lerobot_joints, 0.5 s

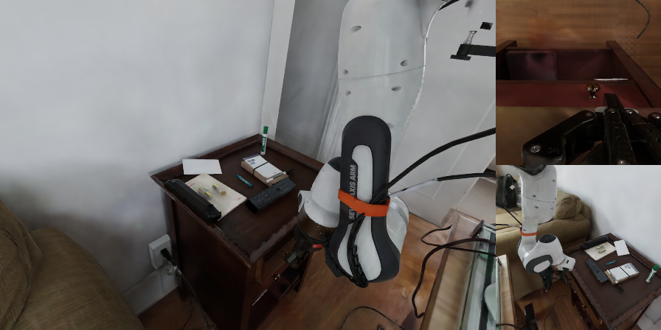R joints 10 53 0 -145 3 206 8, 378 57 176, 14 0 -99, 1 100 0, 1. Camera 217 459 732, 57 -63 -53, -71 -70 8
{"j1.pos": 10.3, "j2.pos": 52.5, "j3.pos": -0.2, "j4.pos": -145.2, "j5.pos": 3.0, "j6.pos": 206.4, "j7.pos": 7.9, "grip.pos": 1}

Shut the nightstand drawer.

{"j1.pos": 9.6, "j2.pos": 50.0, "j3.pos": 0.2, "j4.pos": -148.9, "j5.pos": 2.5, "j6.pos": 204.4, "j7.pos": 7.9, "grip.pos": 1}
